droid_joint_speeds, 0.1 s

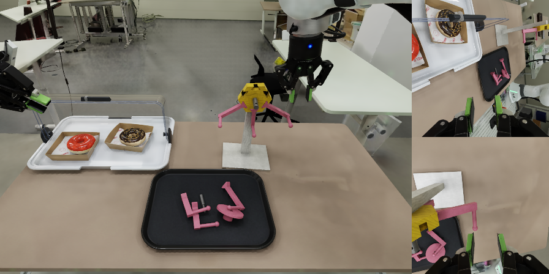R joints 1 -2 20 -101 -6 97 29, 520 -253 270, -2 -16 -99, -9 -98 16, 39. L joints -16 -4 45 -116 -47 87 46, 492 431 255, 3 -81 -58, -13 -58 80, 34. Camera -56 14 581, 79 -2 -62, -1 -100 2

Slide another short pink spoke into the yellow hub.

[0.02, -0.02, 0.02, 0.14, 0.00, -0.14, -0.01, 0.55, 0.00, 0.00, 0.00, 0.00, 0.00, 0.00, 0.00, 0.61]
